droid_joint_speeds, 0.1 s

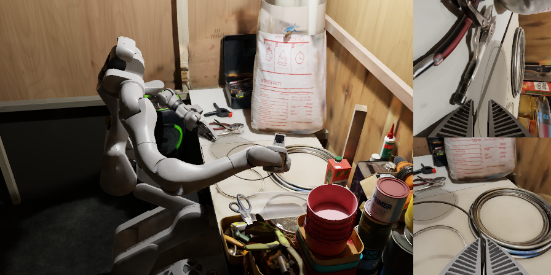R joints -44 -70 -19 -98 37 -30 67, 408 -217 200, 29 72 -63, 93 -37 0, 4. L joints 113 29 -31 -106 -112 58 1, 220 250 17, 67 -61 -42, 32 -28 91, 21. Base. Camera -45 -1510 1237, 11 82 -56, 99 -13 0

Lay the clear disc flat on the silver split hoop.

[0.00, 0.00, 0.00, 0.00, 0.00, 0.00, 0.00, 1.00, -0.07, -0.02, 0.05, -0.03, -0.03, -0.05, 0.08, 0.81, 0.000, 0.000, 0.00]
